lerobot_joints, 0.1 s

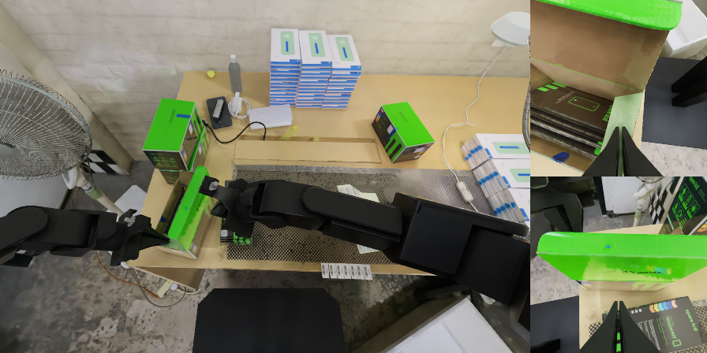R joints -31 17 75 -98 -34 6 40, 402 125 166, 15 75 -64, 98 -19 0, 2. L joints 10 -62 -49 95 19 -43 -2, 356 249 109, 9 -68 -73, -99 -11 -2, 3. Torso joints 11. Base. Camera 217 23 647, 50 -1 -87, 0 -100 1
{"right_j1.pos": -31.0, "right_j2.pos": 17.3, "right_j3.pos": 75.3, "right_j4.pos": -98.3, "right_j5.pos": -34.4, "right_j6.pos": 5.8, "right_j7.pos": 40.3, "right_grip.pos": 2, "left_j1.pos": 9.6, "left_j2.pos": -61.7, "left_j3.pos": -48.9, "left_j4.pos": 95.2, "left_j5.pos": 18.5, "left_j6.pos": -43.3, "left_j7.pos": -1.7, "left_grip.pos": 3, "t1.pos": 11.5, "forward.pos": 0.0, "left.pos": 0.0, "turn_left.pos": 0.0}

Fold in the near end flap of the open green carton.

{"right_j1.pos": -31.0, "right_j2.pos": 17.2, "right_j3.pos": 75.1, "right_j4.pos": -98.4, "right_j5.pos": -34.4, "right_j6.pos": 5.8, "right_j7.pos": 40.5, "right_grip.pos": 2, "left_j1.pos": 8.9, "left_j2.pos": -61.4, "left_j3.pos": -49.3, "left_j4.pos": 94.7, "left_j5.pos": 18.2, "left_j6.pos": -42.7, "left_j7.pos": -2.5, "left_grip.pos": 2, "t1.pos": 11.5, "forward.pos": 0.0, "left.pos": 0.0, "turn_left.pos": 0.0}
